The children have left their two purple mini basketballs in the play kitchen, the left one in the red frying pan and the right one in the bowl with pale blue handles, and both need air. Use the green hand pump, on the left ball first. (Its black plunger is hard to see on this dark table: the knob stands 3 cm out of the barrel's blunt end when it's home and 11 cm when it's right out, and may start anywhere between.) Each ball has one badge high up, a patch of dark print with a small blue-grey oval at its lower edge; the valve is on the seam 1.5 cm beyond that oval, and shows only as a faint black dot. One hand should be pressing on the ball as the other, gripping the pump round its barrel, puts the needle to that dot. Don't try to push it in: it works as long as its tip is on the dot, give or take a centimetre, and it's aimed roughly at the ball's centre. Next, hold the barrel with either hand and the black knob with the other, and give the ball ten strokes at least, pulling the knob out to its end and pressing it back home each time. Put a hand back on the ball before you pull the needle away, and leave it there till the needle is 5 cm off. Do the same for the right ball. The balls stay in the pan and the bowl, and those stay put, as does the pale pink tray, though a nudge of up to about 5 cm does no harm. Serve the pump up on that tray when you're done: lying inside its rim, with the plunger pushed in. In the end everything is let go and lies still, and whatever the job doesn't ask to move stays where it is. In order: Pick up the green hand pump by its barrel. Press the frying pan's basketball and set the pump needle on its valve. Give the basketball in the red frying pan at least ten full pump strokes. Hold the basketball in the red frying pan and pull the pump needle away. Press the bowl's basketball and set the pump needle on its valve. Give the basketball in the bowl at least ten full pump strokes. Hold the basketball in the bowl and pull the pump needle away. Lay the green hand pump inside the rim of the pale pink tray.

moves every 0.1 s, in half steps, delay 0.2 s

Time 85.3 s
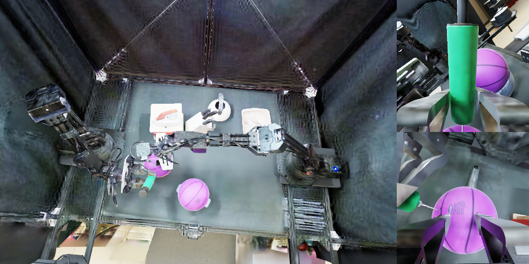C567 R460725315450586491520501402033 L462715291598509482520435574024

R504506506 L495486488
R504506504 L495494492
R504506506 L498504500
R504506506 L498510504
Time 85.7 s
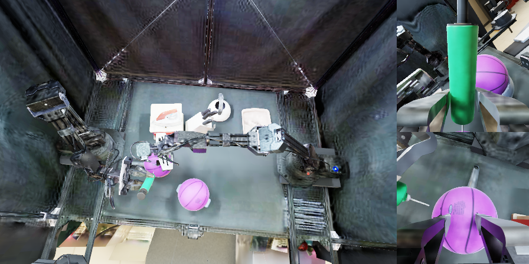C567 R460725315450586491520501402033 L461712290598510482520436574024

R504506506 L499512508
R504506506 L499518512
R504506506 L501520516
R504506504 L501518516
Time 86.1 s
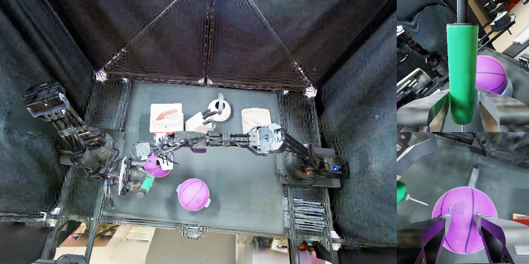C567 R460725315450586491520501402033 L461713289598509481521437575024

R504506504 L501516514
R504506506 L501516514
R504506504 L499514512
R504506506 L499510510
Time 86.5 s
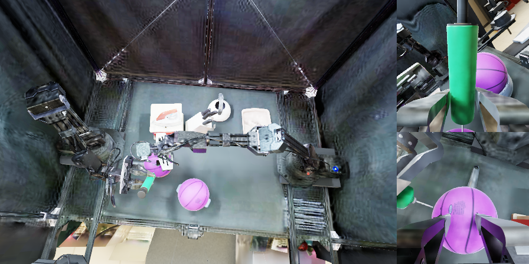C567 R460725315450586491520501402033 L461714291598509481521437574024

R504506506 L499508508
R504506506 L499508508
R504506504 L499508508
R504506504 L499508508
R504506504 L498506506
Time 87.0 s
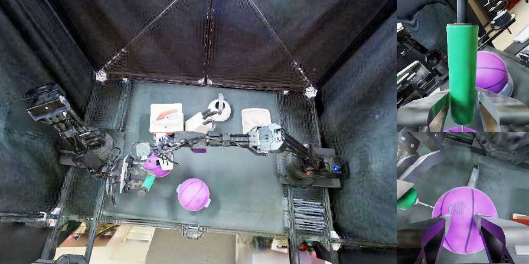C567 R460725315450586491520501402033 L461715291598509481521436574024

R504506504 L500502504
R504506506
R504506504
R504506506
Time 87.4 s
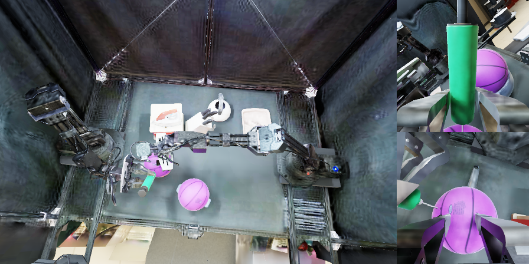C567 R460725315450586491520501402033 L461716292598509481520436574024

R504506506
R504506504 L498502502
R504506506 L498504506
R514488497504496500500 L500504506
R522470493506494504500
R528452472511486515500
R529432454514478525500
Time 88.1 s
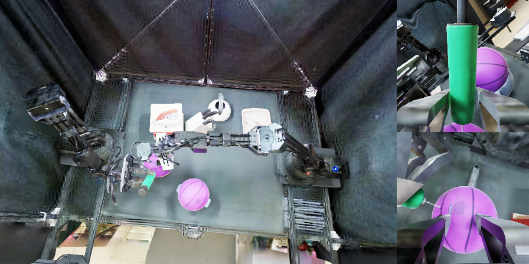C567 R461725316451587491522503402033 L461716293598510481521436574024

R519432453512482525500
R514428439512480527520
R512430435514478529520
R508440447512482523511
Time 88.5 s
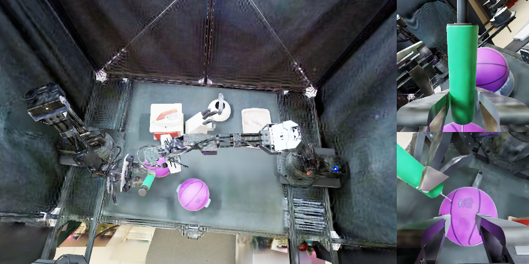C567 R465719311442581492530512405041 L461716293598510481521436574024

R504438440512480527500
R504434436514478531500
R503442448512484525500
R498438438512482527500
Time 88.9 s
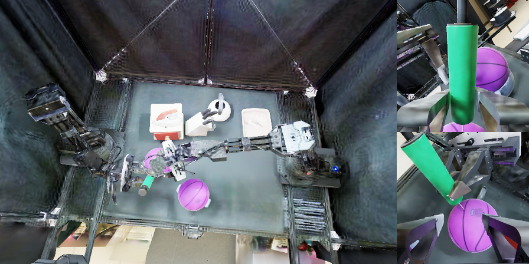C567 R466712303434574491537523410052 L461716293598510481521436574024

R495438432516478531500
R497446448512484525500
R494444440512482525500
R488442437514480529500
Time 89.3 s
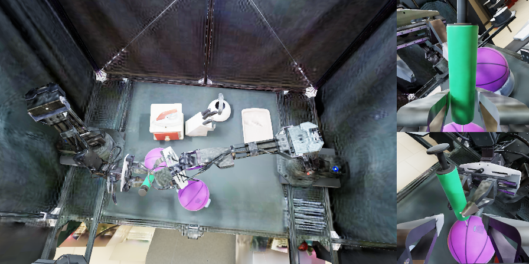C567 R465705295425565490542536417052 L461716293598510481521436574024

R477442427516478535500
R473448428514480533500
R476460439512484525500
R469478456507490516500
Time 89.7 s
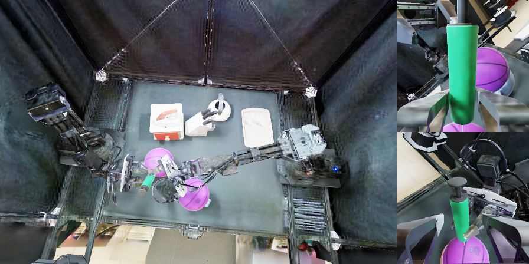C567 R462697284415552486544552426052 L461716293598510481521436574024

R466490470503494508500
R468494476500496506500
R474496476
R478494477
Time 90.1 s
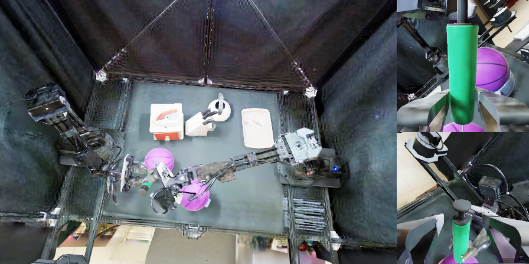C567 R457697280413547484544557430052 L461716293598510481521436574024

R486492477
R489492479
R487494481
R485498481
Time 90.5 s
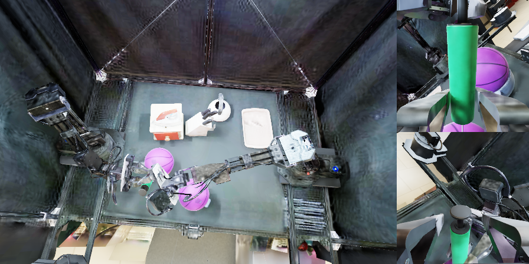C567 R454698280413547484543557430052 L461716293598509481521436574024

R487496481
R491492483
R495486484
R499486484
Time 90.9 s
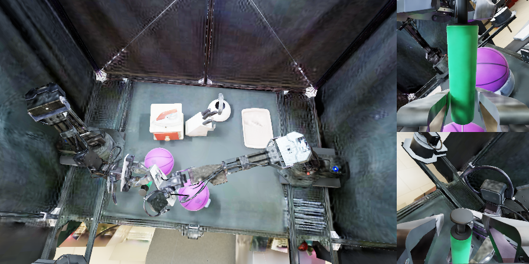C567 R452699279413547484544557430052 L461716293598509481521436574024

R499488484
R499488484
R499488484
R499490486
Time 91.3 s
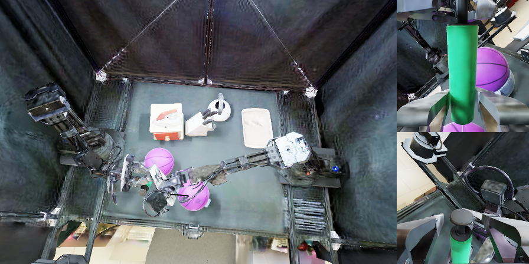C567 R452699279413547484543557430052 L461716293598509481521436574024

R499492492
R500496496
hold
hold
